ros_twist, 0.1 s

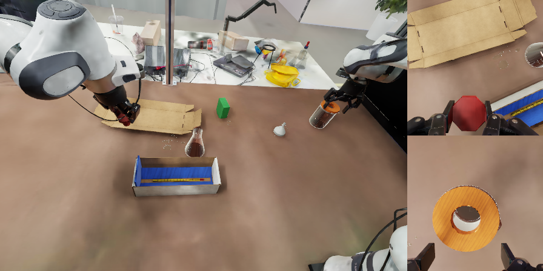R 648 -773 137, -1 0 -100, -33 -94 0, 87. L 481 148 228, 23 -11 -97, -42 -91 0, 44. Camera 3 2 717, 63 -16 -76, -9 -99 13

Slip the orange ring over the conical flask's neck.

right_twist: {linear: {x: 0.017, y: -0.008, z: -0.006}, angular: {x: 0.00, y: 0.00, z: 0.00}}
right_gripper: {position: 0.088}
left_twist: {linear: {x: 0.000, y: 0.000, z: 0.000}, angular: {x: 0.00, y: 0.00, z: 0.00}}
left_gripper: {position: 0.004}
